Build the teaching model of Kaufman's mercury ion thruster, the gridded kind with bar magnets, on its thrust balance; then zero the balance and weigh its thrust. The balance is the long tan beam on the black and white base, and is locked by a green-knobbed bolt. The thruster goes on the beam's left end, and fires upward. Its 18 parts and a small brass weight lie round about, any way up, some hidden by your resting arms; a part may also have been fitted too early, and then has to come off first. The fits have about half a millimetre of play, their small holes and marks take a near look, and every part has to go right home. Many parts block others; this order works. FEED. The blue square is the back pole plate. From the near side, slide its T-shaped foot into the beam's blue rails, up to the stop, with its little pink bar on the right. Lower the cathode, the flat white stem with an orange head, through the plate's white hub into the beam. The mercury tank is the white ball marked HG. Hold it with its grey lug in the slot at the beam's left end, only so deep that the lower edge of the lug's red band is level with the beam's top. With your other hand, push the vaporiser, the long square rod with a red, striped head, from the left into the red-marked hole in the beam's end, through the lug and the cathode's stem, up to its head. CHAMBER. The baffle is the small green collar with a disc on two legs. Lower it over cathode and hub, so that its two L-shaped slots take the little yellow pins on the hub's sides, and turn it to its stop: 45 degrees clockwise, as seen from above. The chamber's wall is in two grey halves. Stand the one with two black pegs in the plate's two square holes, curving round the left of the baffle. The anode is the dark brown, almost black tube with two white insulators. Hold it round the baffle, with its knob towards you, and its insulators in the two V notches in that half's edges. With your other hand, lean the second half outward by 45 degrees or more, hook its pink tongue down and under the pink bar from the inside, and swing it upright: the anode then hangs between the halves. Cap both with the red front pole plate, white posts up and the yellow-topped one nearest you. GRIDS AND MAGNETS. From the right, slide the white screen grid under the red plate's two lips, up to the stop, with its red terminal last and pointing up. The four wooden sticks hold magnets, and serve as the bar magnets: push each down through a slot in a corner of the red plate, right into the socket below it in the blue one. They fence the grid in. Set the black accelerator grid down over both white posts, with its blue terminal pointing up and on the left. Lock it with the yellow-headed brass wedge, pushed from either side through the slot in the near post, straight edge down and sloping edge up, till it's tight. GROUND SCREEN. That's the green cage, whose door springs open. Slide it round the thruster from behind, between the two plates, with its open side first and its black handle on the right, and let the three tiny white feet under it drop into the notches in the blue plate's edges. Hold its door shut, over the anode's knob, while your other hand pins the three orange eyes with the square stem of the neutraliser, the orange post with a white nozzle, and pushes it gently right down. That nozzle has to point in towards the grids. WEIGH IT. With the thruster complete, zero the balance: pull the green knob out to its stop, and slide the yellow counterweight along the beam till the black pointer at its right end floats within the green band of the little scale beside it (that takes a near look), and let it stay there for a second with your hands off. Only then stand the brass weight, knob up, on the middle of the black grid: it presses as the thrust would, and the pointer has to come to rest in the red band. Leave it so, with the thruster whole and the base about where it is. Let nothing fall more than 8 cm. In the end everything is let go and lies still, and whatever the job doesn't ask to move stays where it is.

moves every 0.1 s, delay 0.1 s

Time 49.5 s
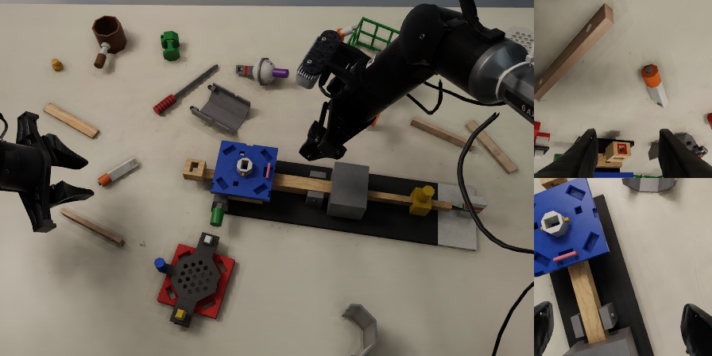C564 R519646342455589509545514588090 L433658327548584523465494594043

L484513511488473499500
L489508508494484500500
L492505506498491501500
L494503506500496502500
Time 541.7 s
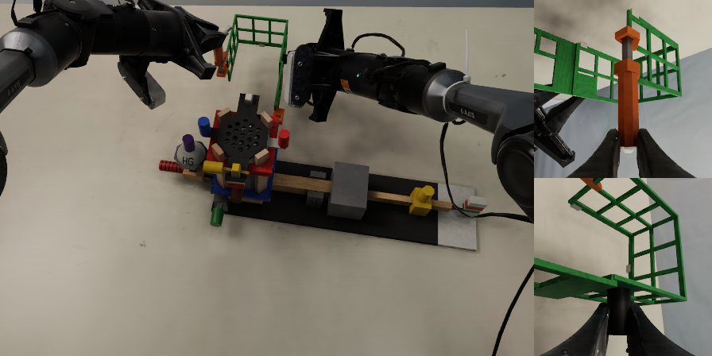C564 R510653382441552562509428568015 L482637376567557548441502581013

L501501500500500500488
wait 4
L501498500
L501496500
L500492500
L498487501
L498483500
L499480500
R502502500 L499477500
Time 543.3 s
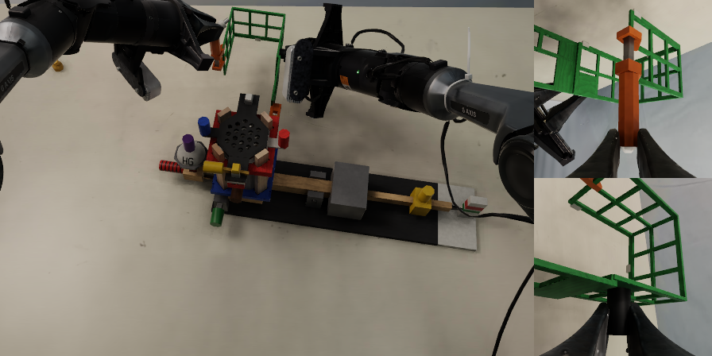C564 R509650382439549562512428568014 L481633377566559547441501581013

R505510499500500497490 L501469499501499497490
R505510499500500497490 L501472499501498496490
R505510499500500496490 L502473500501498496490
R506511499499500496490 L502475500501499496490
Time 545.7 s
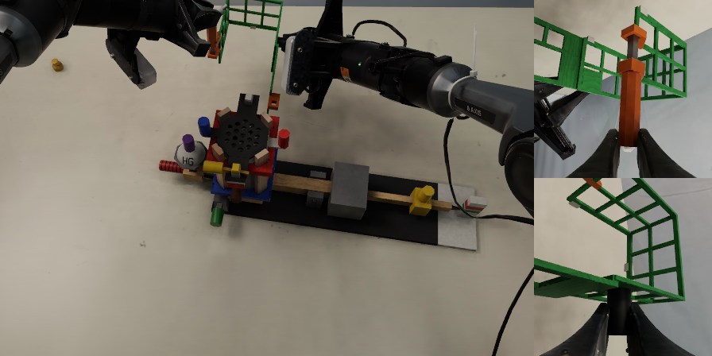C564 R508645383437544564513425565014 L481626377566558547441501581014

R506524496495501496490 L503519499
R505524496495501496490 L502524499
R504524496495501496490 L502529499
R503523495495501497490 L501532498500502503490
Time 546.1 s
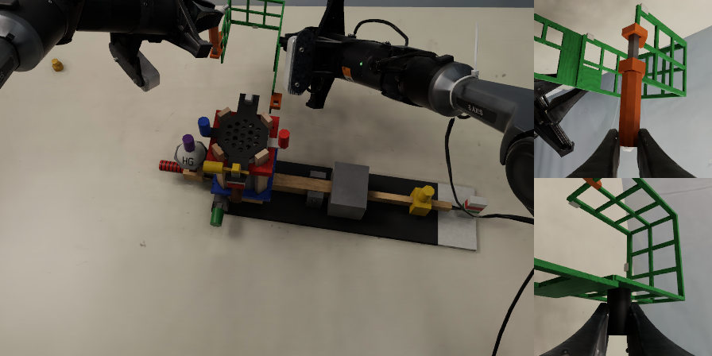C564 R509645384438545564512424564014 L481627377567556549440503580014

R502522495495501498490 L501534498499502504490
R501522495495501499490 L501535498499503505490
R500521494494501499490 L500537498499503506490
R500517495495501499490 L500536497499503506490
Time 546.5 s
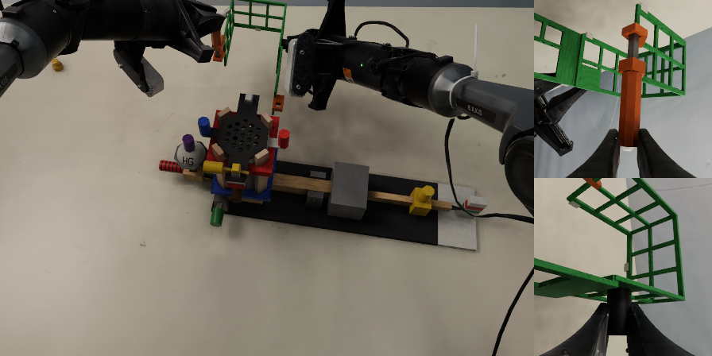C564 R510647384439546564511425565014 L482629377568554550440503580014

R499513496496500500490 L500533497499502507490
R499510496 L499531498499502507490
R499507497 L499529498499503507490
R498505497 L499527497499503507490
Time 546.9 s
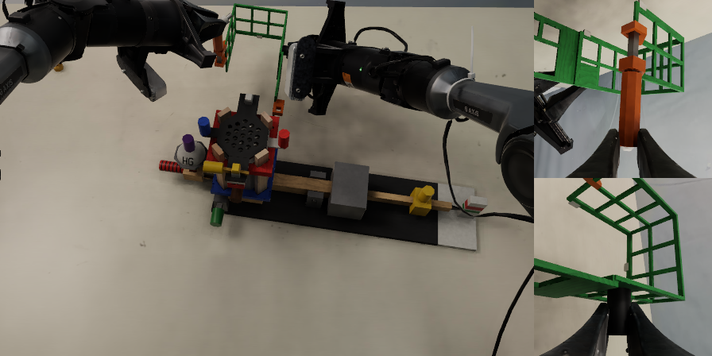C564 R510649383440548564512426567014 L482631377568554550439504579014

R498504497 L498527497499503507490
R498503498 L498526497499503507490
R498503498 L498526497499503507490
R498502498 L498524497499503506490
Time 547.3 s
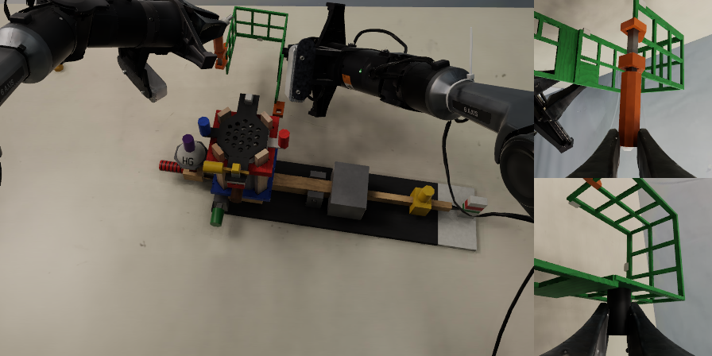C564 R511653382441552563510428569014 L483631377569553550439504579013

R493482502503499504490 L495526498499502507490
R488462509506500509490 L494528498498502507490
R488463509506500509490 L495526497497501505490
R490469507505500508490 L496523496496501504490
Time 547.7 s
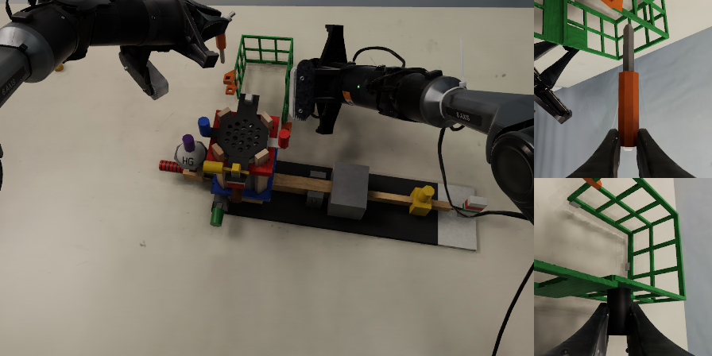C564 R513659381444557561505429571014 L483632377568553550440501580013

R494480504503500505490 L497514497497500502490
R495483504502500505490 L498512497497500501490
R495484503502501505490 L498511497
R495485503502501505490 L499510497
R495486503502500504490 L499510497
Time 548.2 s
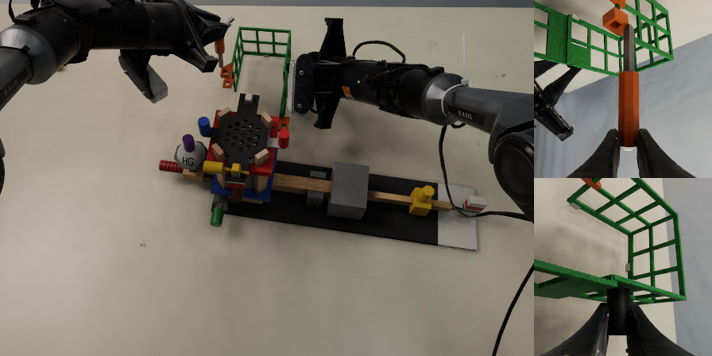C564 R512657381443555561505428569014 L483633377568554550441500580013

R496487503501501504490 L500509498
R496488502501501504490 L500509498
R496488502501500504490 L500508498
R497489502501500503490 L500507498
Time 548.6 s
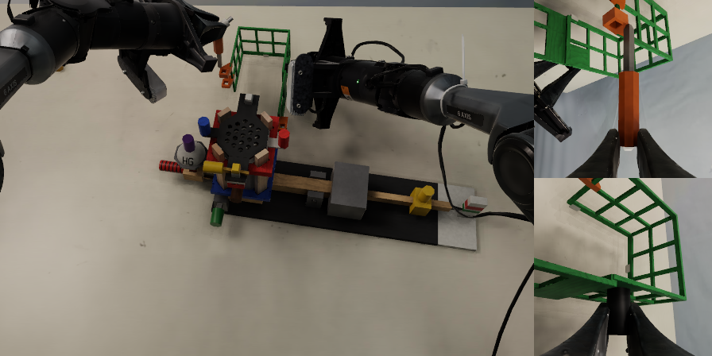C564 R512657381443555561506428570014 L482633377567554550440500580013

R497490502501500503490 L500507498
R497490502501500503490 L501507498
R497491502501500503490 L501507498
R498492502 L501507497
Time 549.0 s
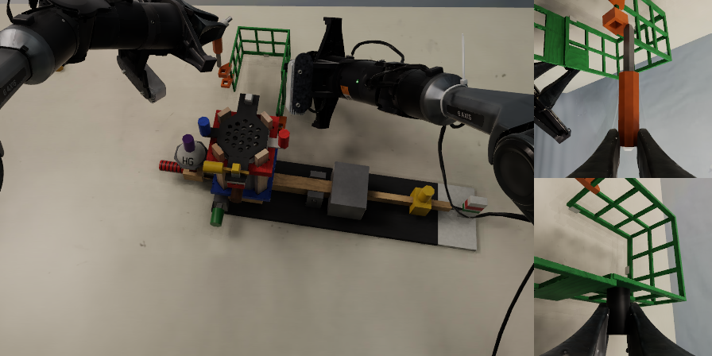C564 R511657381443555561506429570014 L482633378567554550440500580013

R499494502 L502506497
R499495502 L502506497
R499496502 L502507497
R500496502 L503507496
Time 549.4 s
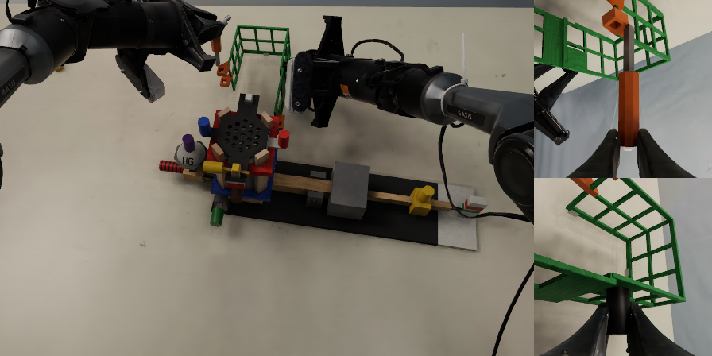C564 R511656381442554561507428570015 L481633378567554551440499580013

R500497502 L503508496
R501498501 L504508496
L504508496498502500490
L504508496497502500490
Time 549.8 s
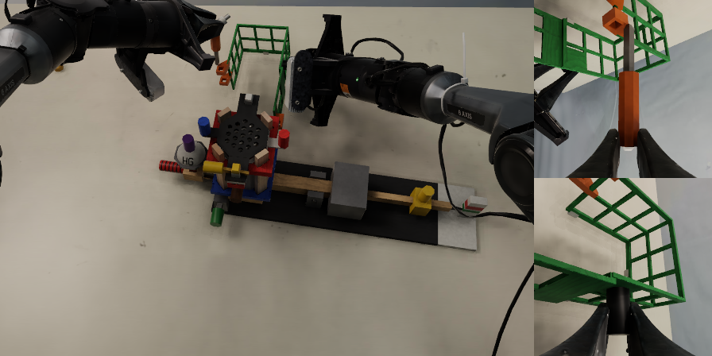C564 R511655381442553561507428569015 L481632378567554551439499580013

L504505495497502500490
L504502495497501500490
L502495495497501500490
L501490496497501500490
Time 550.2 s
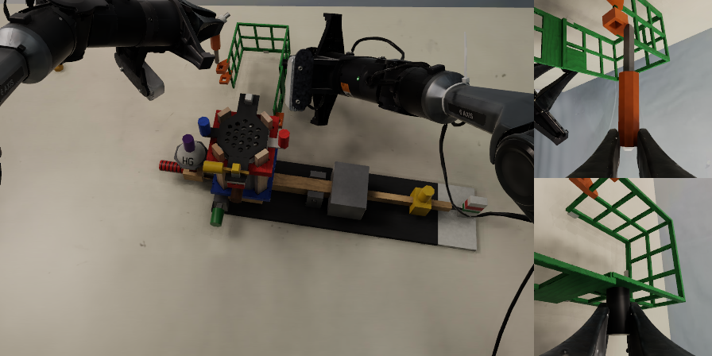C564 R511655381441553561508428569015 L481632378566554552439499579013

R501503500 L501485495497501500490
R502505500 L501482494497502500490
R503508500 L499480493497502500490
R505511499499501497490 L497479492498502499490
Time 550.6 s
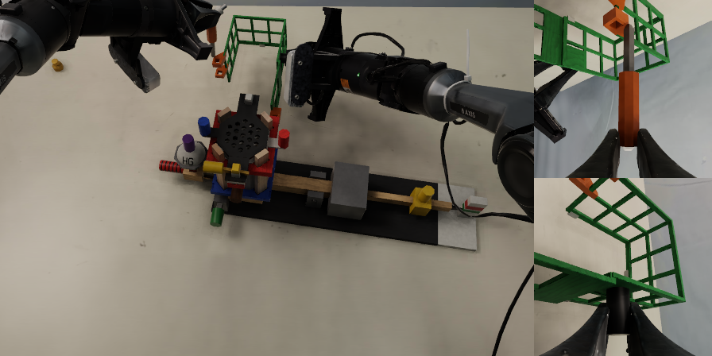C564 R509652382439550562510427568015 L480628378565556552438499579013

R505513499498501496490 L497480491498502499490
R505525495498499491490 L499474494501502497490
R508542491495498487490 L501468500504501496490
R508542490495498487490 L502467503506500496490
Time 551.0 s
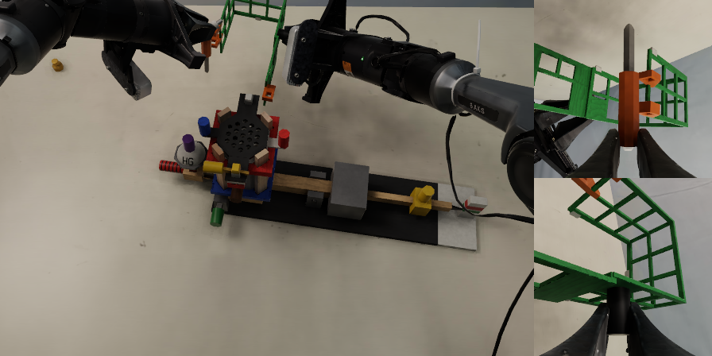C564 R508643385437543565518427565015 L478631374565561545441503581013

R506534492496498490490 L503466504506499496490
R504521495498499494490 L503466504506499496490
R501508498 L503466504506499496490
L504466504507500496490
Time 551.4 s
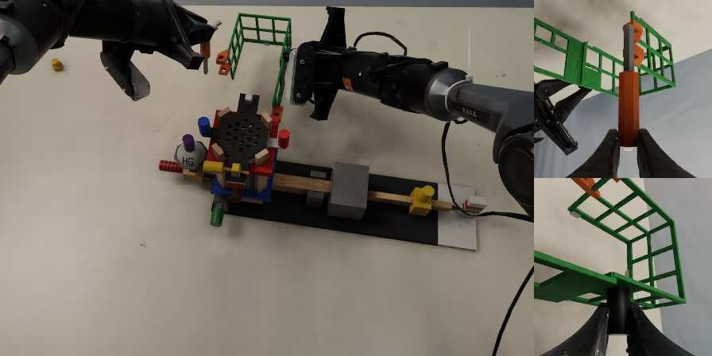C564 R511653382441551563509427568015 L478631374565562545441504581013

R499498500 L503470504506500496490
R500498501 L502478503505500497490
L502488502502500498490
L501496501
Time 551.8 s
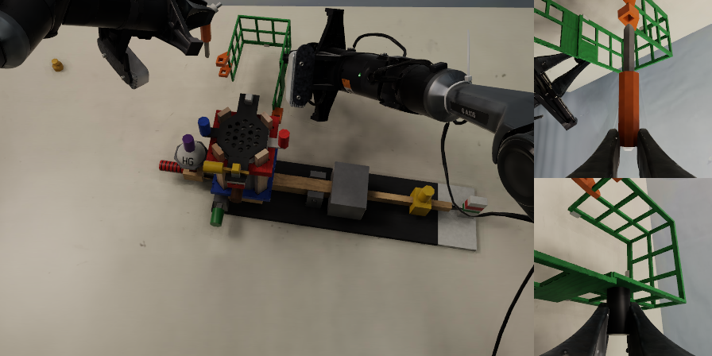C564 R511653382441551562509427568015 L479623375567557548441501581013

hold
hold
hold
R504498496500499502490 L497495493
R509496492500499503490 L495489485499499501490
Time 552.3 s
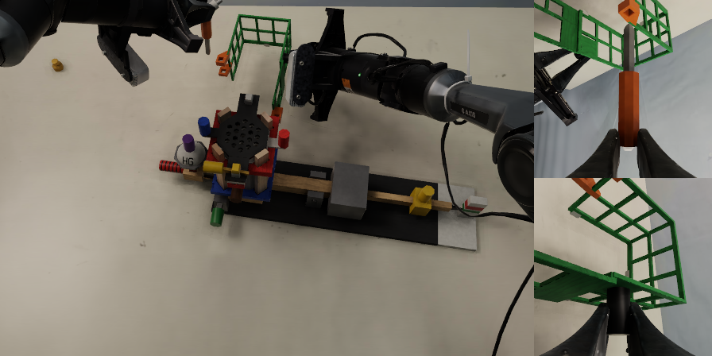C564 R511653382441551563509428568014 L479622375567557548441501581013

R512492481500497504490 L489484469497498503490
R515486475501497505490 L485483455496497505490
R510483468502497505490 L481493443495497506490
R503483463502497504490 L479503438495497507490
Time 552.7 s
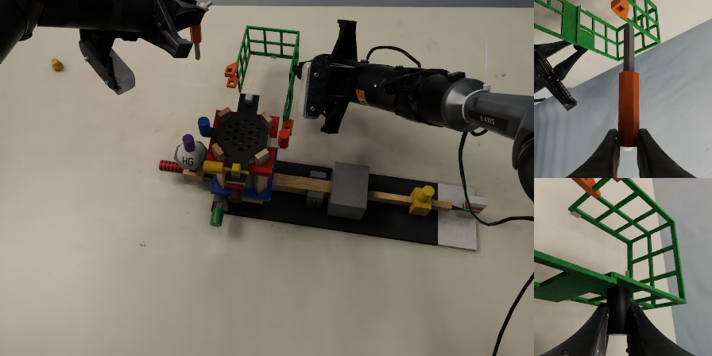C564 R515653375439551560511430570014 L476615365565559549439501579013

R495486462502498503490 L478515436495497507490
R489488462502498502490 L478521436495497507490
R484490467503498501490 L480528438495498507490
R484491472503499501490 L481533442496497507490
